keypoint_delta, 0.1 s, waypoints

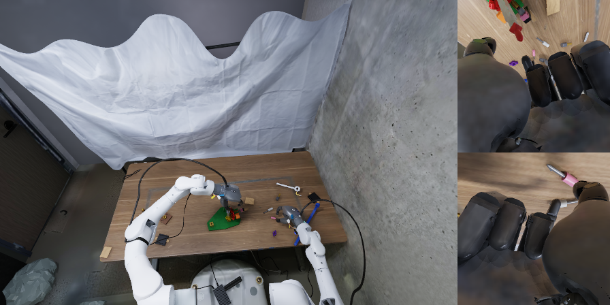R 265 1269 583, -31 95 9, -28 0 -96, 24, tips -68 -149 219, -67 -180 219, -31 -144 124, -10 -148 121, 4 -150 111. L -6 1070 557, -1 100 7, 91 -2 41, 43, tips -55 135 228, -53 189 229, -23 143 133, -4 147 129, 11 154 118. Camera 1311, -2 75 67, 100 3 0

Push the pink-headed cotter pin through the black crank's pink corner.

R493524504487495507487495498t500499500i500501500m500500500r500500500l500500500 L500499500505500500496501497t500500500i500499500m500500500l500500500
